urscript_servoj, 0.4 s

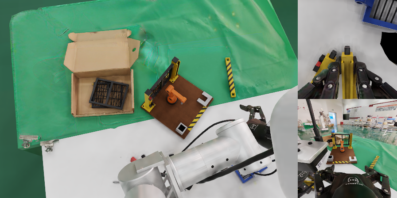R joints 10 45 -116 95 116 -10 -2, 347 -131 90, 64 51 -57, 63 -78 0, 119. L joints -63 2 166 -82 -30 94 -109, 208 -40 16, -1 2 -100, -82 -57 0, 20. Camera 148 184 988, 33 -5 -94, -15 -99 0
servoj([0.1660, 0.7844, -2.0248, 1.6597, 2.0168, -0.1829, -0.0304]) # right
rq_move(0) # right
servoj([-1.1035, 0.0304, 2.8994, -1.4332, -0.5227, 1.6361, -1.8957]) # left
rq_move(212) # left

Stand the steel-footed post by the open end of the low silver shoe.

servoj([-1.1099, 0.0309, 2.8908, -1.4631, -0.5282, 1.6681, -1.9036]) # left
rq_move(255) # left
